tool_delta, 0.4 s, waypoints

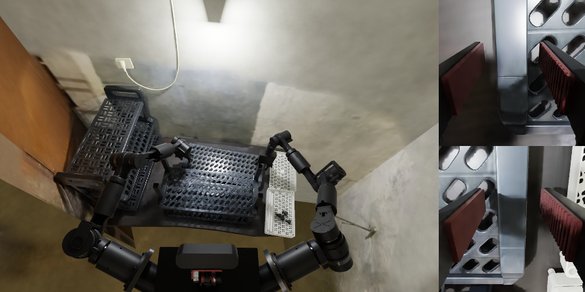R 323 1385 681, 0 100 5, 98 1 -19, 50. L -194 1397 747, 4 98 21, 98 0 -20, 50. Camera 1461, 2 85 52, 100 -3 0

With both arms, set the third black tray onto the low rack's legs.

R500499506499499500501 L498500507500500500501
